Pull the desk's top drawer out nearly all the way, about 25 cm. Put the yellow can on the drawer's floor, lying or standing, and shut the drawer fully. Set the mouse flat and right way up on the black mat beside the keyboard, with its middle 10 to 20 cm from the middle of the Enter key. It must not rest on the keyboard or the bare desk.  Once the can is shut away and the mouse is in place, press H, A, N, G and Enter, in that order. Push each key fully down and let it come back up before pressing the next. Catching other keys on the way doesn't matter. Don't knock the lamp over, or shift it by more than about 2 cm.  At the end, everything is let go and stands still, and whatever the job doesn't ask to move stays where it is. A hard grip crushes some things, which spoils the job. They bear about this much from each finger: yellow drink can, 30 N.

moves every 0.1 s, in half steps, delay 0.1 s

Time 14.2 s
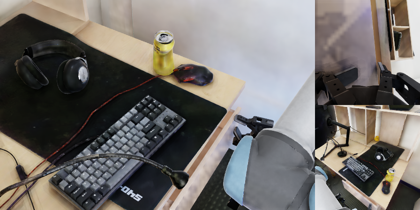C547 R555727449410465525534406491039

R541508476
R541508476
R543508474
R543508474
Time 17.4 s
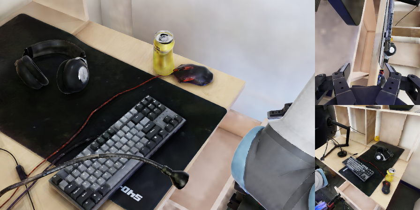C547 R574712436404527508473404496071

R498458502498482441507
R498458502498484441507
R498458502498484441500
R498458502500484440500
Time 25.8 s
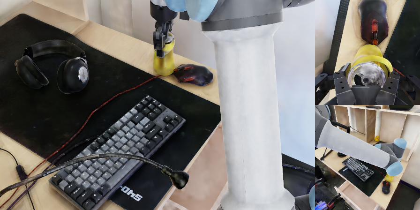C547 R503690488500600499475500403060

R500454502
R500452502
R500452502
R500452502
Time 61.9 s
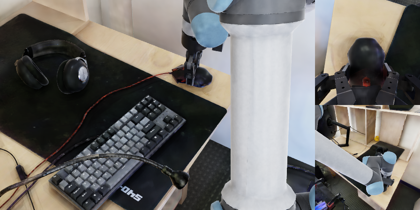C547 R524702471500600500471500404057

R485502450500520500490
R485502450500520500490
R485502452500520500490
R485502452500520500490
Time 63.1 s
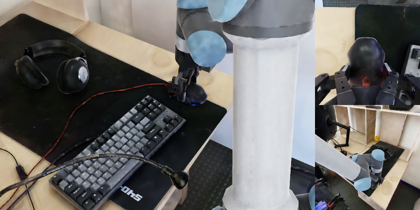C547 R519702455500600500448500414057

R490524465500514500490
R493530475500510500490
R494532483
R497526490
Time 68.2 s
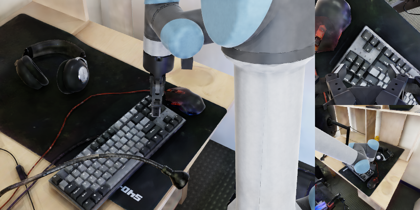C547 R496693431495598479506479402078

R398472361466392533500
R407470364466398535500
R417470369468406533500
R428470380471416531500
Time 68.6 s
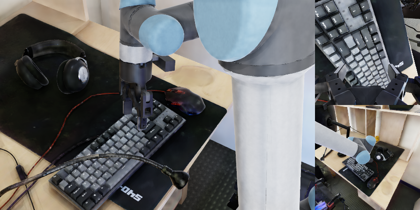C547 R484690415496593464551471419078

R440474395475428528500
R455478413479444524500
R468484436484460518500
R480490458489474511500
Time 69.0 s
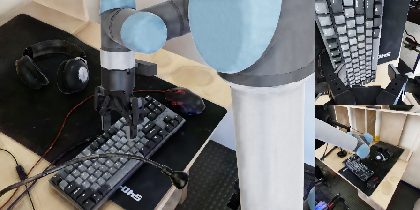C547 R476686402498588453576471442078

R488496477493484507500
R493500487496492504500
R497502494
R498502496
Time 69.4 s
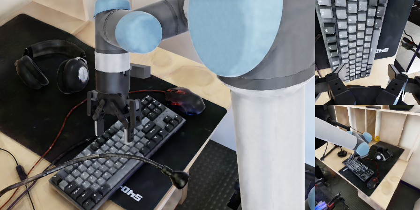C547 R474685398499587450582472450078

R500504498
hold
hold
hold
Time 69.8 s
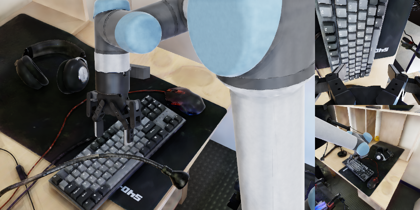C547 R474685398499586449582472451078

hold
hold
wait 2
R500506500500500500460
R500516500500500500460
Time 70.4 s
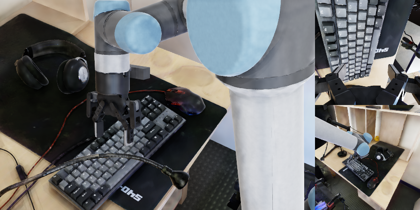C547 R474685398499586449582472451078

R500524498500500500460
R500530498
R500532498500500500460
R502532498500500500460
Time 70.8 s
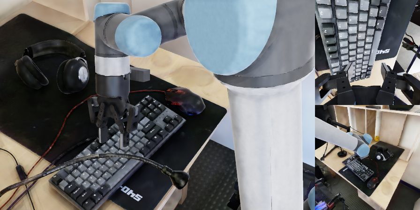C547 R474688398499586449582472451046

R502526498500500500462
R502524496500500500462
R502524496500500500468
R500522498500500500481
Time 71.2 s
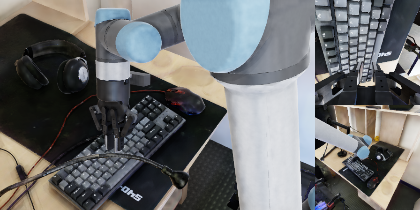C547 R474691398499586449582472451012

R500522498500500500495
R500522498
R500520498
R502518498
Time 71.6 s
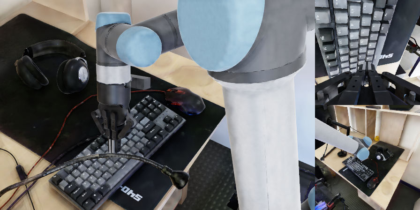C547 R474693398499586449582472451001

R502516498
R500516498
R500514498
R500514498
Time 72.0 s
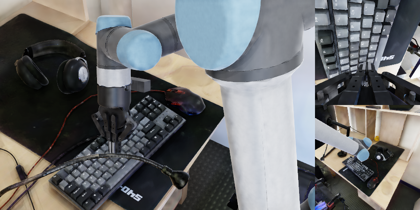C547 R474695398499586449582472451001

R500514498
R500512498
R500510498
R500510498
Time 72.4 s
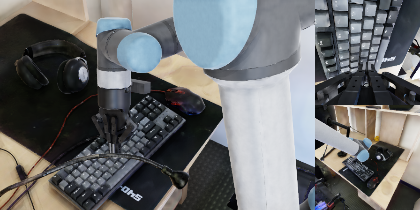C547 R474697398499586449582472451001

R500510498
R500510498
R500508498
R500508498
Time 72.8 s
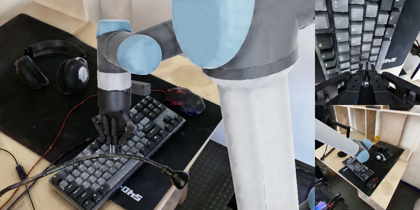C547 R474698398499586449582472451001

R500508498
R500508498
R500508498
R500508498
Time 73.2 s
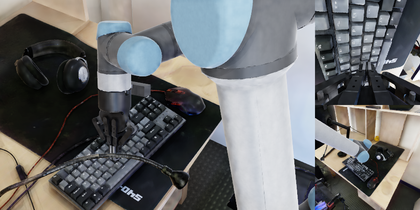C547 R474699398499586449582472451001

R500506498
R500506498
R500506498
R500508498
R500506498
R500506498
R500506498
R500506498
R500508498
R500506498
R500506498
R500506498
R500506498
R502494498
R502484498
R502474498
R493474489
R486478480
R477484473
R471488467
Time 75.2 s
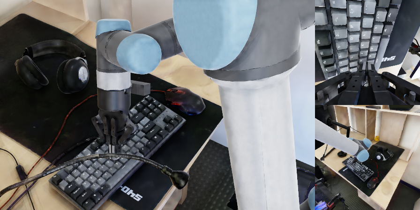C547 R474697396499586449582472451001

R469492465
R468494463
R468494463
R468494463
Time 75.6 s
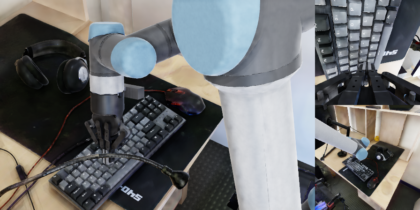C547 R470696392499586449582472451001

R470494461
R470494461
R470494461
R468494461
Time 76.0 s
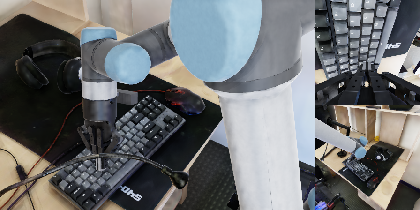C547 R466696387499586449582472451001

R468494461
R468496461
R468496461
R468496461
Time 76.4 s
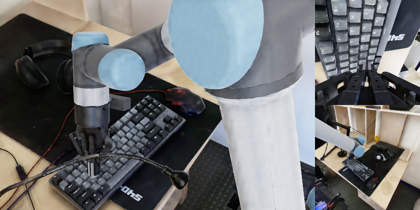C547 R463696383499586449582472451001

R477508469
R484520480
R491520489
R497518494
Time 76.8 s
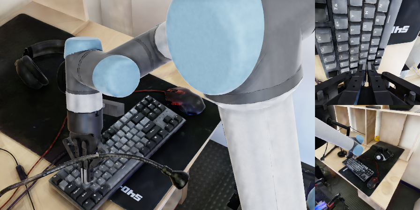C547 R460697379499586449582472451001

R498512496
R498508496
R500506498
R500506498
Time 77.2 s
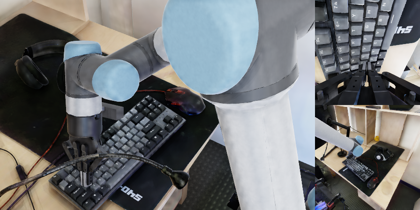C547 R459699379499586449582472451001

R500506498
R500506498
R500506498
R500506498
R500506498
R500506498
R500494498
R500482498
R500472498
R509474507
R517478514
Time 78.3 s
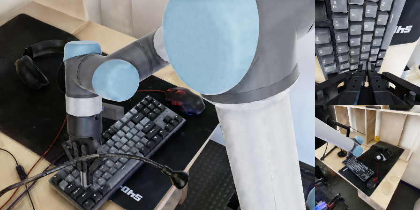C547 R459698379499586449582472451001

R526484523
R531490529
R537492532
R539494534
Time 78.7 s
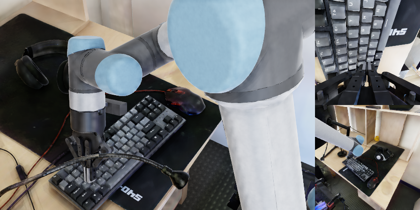C547 R462696381499586449582472451001

R539494534
R539494534
R539494534
R541496534
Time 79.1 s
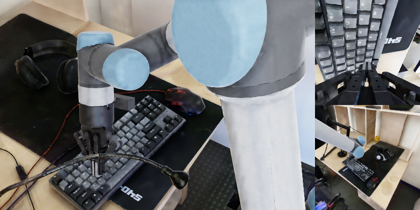C547 R466696385499586449582472451001

R541496534
R541496534
R541496534
R541494534
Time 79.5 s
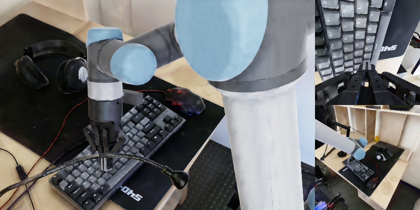C547 R471696389499586449582472451001

R541494532
R541494532
R541496532
R539496532
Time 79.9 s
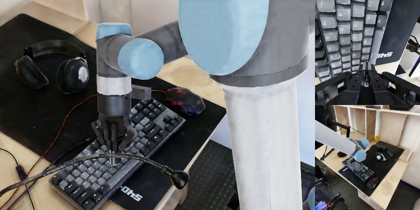C547 R475696392499586449582472451001

R530506525
R522516518
R513518511
R507516507
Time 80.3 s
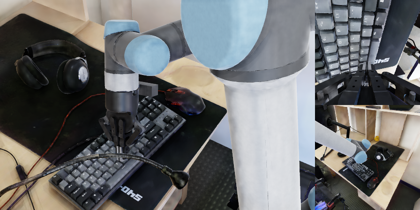C547 R479697395499586449582472451001

R506512505
R504508502
R504506502
R504506502
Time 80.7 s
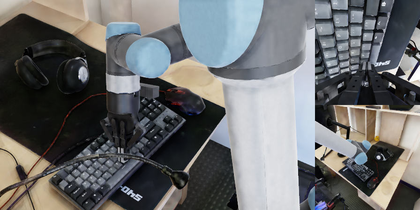C547 R479699396499586449582472451001

R504506502
R504506500
R504504500
R504506500
R504506500
R504506500
R504494500
R504482500
R504470500
R492472497
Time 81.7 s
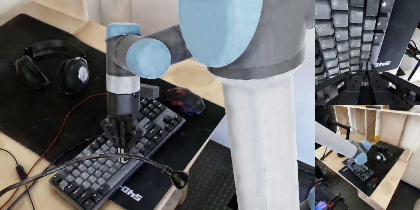C547 R479699396499586449582472451001

R480476496
R469484493
R459488490
R455492487
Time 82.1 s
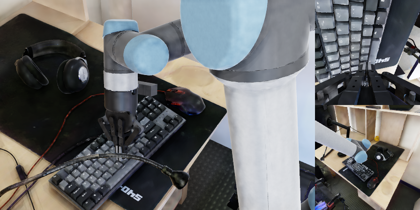C547 R477696395499586449582472451001

R455494487
R467508491
R477518494
R486520497
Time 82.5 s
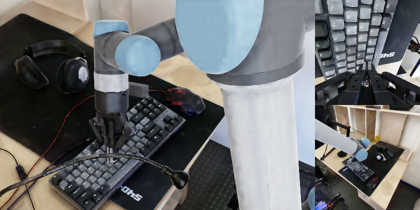C547 R473696394499586449582472451001

R492516499
R496512500
R498508500
R498506500
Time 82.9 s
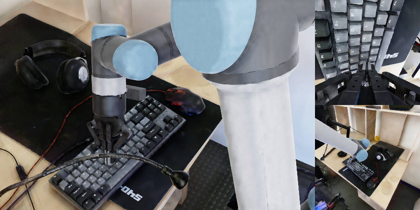C547 R471698394499586449582472451001

R500504500
R500504500
R500504498
R500504498
R500506498
R500506498
R500504498
R500492498
R500482498
R500472498
R507472509
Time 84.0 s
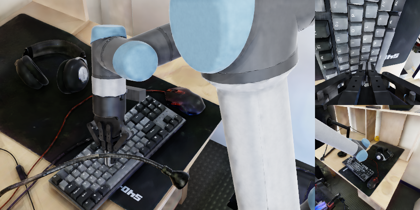C547 R471698394499586449582472451001

R514476520
R521482528
R527488535
R530492539
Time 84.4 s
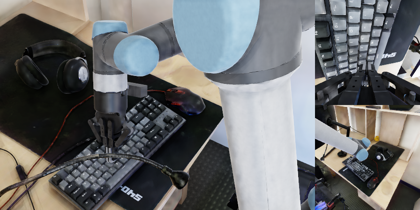C547 R473696395499586449582472451001

R532492541
R532494543
R530494541
R530494541
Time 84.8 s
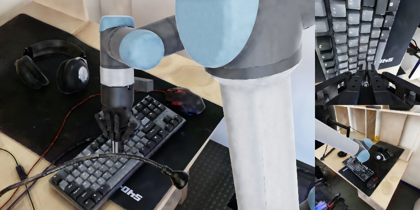C547 R476696399499586449582472451001

R532496541
R532496541
R534496542
R534496542
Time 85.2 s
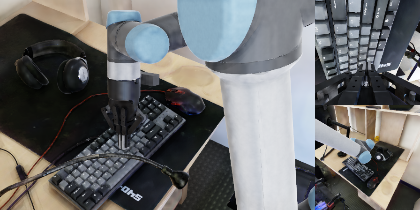C547 R480696404499586449582472451001

R534498542
R534498542
R532498539
R532498539
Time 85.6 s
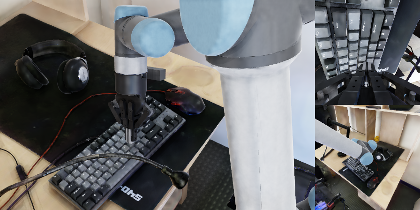C547 R484696409499586449582472451001

R532498539
R532498539
R530498537
R529498535
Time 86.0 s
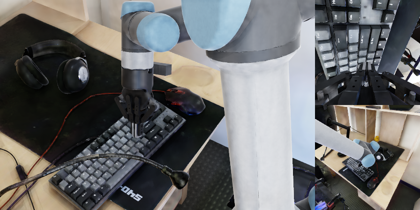C547 R487696413499586449582472451001

R527496533
R525496531
R521496528
R519498526
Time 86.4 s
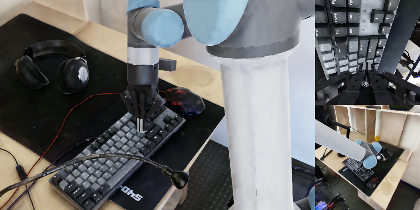C547 R490695416499586449582472451001

R518498524
R518498522
R516498520
R514498516
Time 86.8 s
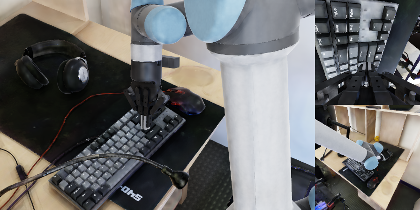C547 R492695419499586449582472451001

R511500511
R507504509
R505506507
R504508504
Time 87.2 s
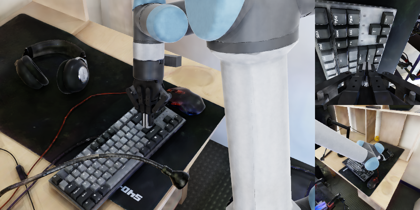C547 R493696420499586449582472451001

R504508504
R504508504
R504508502
R504508502
